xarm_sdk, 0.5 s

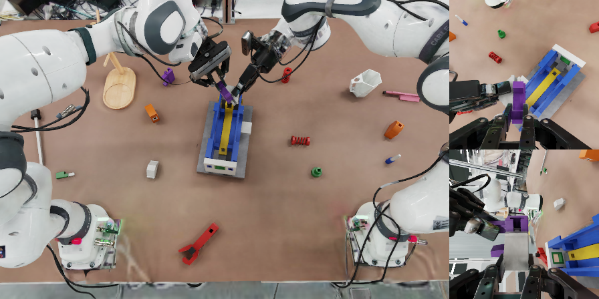R 377 -17 292, -72 64 -27, 29 -8 -95, 32. L 388 36 330, -18 -39 -90, -53 81 -24, 17. Camera -86 22 1039, 34 0 -94, -1 -100 0
right.set_servo_cartesian([376.5, -16.9, 292.3, -105.6, -7.5, 50.2])
right.set_gripper_position(325)
left.set_servo_cartesian([387.8, 36.1, 330.2, -164.9, -20.9, -152.2])
left.set_gripper_position(171)

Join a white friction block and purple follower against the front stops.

right.set_servo_cartesian([392.0, -5.6, 295.1, -105.4, -6.4, 50.2])
right.set_gripper_position(0)
left.set_servo_cartesian([390.2, 38.3, 330.2, -165.0, -20.9, -152.0])
left.set_gripper_position(2)
